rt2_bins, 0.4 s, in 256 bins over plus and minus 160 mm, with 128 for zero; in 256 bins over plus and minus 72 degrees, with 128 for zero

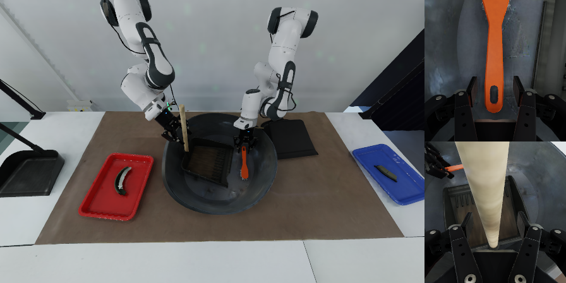R 530 -133 210, 35 66 -66, 89 -46 1, 64. L 495 180 30, 44 -3 -90, -9 -100 0, 53. Camera 977 -40 803, -58 4 -81, 3 100 3

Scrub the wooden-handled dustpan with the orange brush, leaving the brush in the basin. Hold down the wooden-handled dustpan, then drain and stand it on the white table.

0 128 128 128 128 128 128 68 128 128 128 128 128 128 102
